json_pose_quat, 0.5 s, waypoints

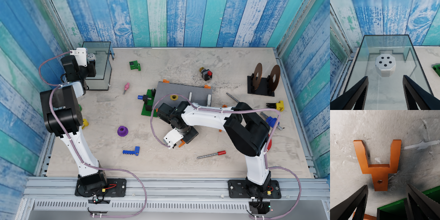R 233 -45 19, 18 -18 -97, 77 63 3, 55. L 551 421 130, 93 0 -38, 0 -100 0, 49. Camera -177 29 949, 49 2 -87, 2 -100 -2
{"right": {"position": [0.233, -0.045, 0.019], "rotation": [0.121, 0.427, 0.895, -0.041], "gripper": 0.055}, "left": {"position": [0.551, 0.421, 0.130], "rotation": [0.001, 0.830, 0.001, 0.558], "gripper": 0.049}}

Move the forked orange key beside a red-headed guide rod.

{"right": {"position": [0.227, -0.052, 0.014], "rotation": [0.118, 0.426, 0.895, -0.052], "gripper": 0.053}}
